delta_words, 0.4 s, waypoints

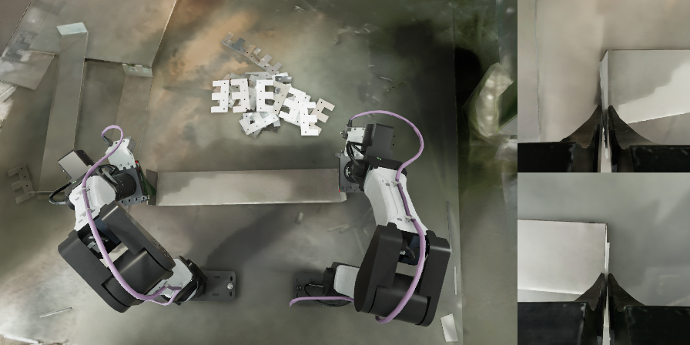R 227 861 253, -9 94 34, 100 8 4, 2. L -275 864 234, 25 85 47, 94 -32 7, 6. Camera 890, 1 95 31, 100 -1 0

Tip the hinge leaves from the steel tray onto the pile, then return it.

R left 1 down 3 near 8 tipnear 2 cw 1 close 2 L right 0 tipaway 0 close 6
